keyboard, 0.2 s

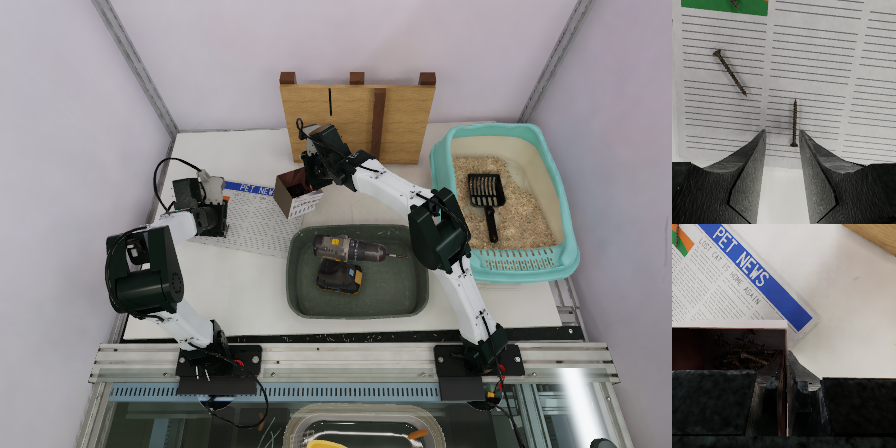R -103 829 633, -56 65 52, 80 25 55, 3. L -360 916 540, 4 81 59, 100 2 -10, 29. Camera 949, -3 86 51, 100 3 0

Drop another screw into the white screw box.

R> x3 L> d1 f1 x1
